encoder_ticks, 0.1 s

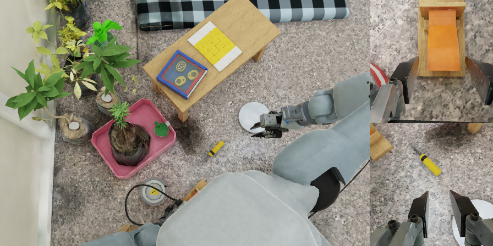R joints -33 -8 -74 108 37 19 -7, 160 -355 181, 33 47 -82, 82 -57 -1, 26. L joints 14 -55 101 -106 -46 19 -21, 118 -10 58, 4 -50 -87, -100 -7 0, 53. Camera 96 18 1436, 19 -16 -97, -65 -76 0
1674,1953,1204,3274,2468,2259,1965,26,2206,1420,3203,845,1526,2263,1804,53

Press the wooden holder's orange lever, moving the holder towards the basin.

1674,1953,1204,3274,2468,2259,1965,26,2208,1417,3204,852,1527,2259,1808,54
